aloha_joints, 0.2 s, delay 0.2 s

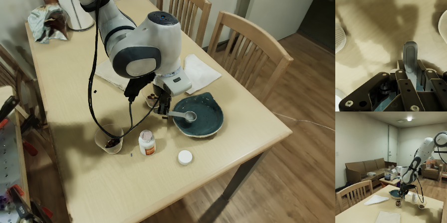R joints 1 41 -3 -118 6 160 33, 577 -27 46, 1 0 -100, 63 78 1, 21. Camera 356 -429 620, 31 55 -78, 87 -49 0
[0.013, 0.715, -0.048, -2.057, 0.103, 2.787, 0.575, 0.24]

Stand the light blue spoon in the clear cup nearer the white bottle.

[-0.004, 0.471, -0.054, -2.112, 0.063, 2.430, 0.417, 0.00]
